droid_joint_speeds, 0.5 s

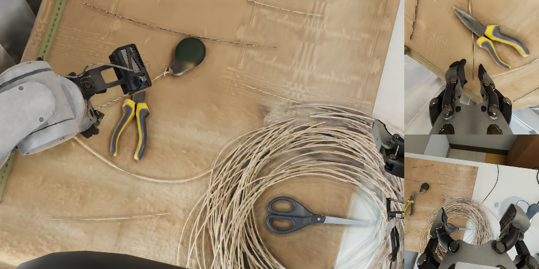R joints -89 -79 92 -127 -76 -4 65, 454 -236 232, 79 14 -59, 18 -98 1, 121. L joints 58 -50 -39 -93 59 -9 -63, 415 229 37, 30 -5 -95, -76 -62 -21, 25. Camera 187 -11 1060, 22 6 -97, 25 -97 0

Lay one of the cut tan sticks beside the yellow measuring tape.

[0.00, 0.00, 0.00, 0.00, 0.00, 0.00, 0.00, 0.00, 0.01, -0.03, 0.02, 0.06, 0.05, 0.02, 0.04, 0.88]
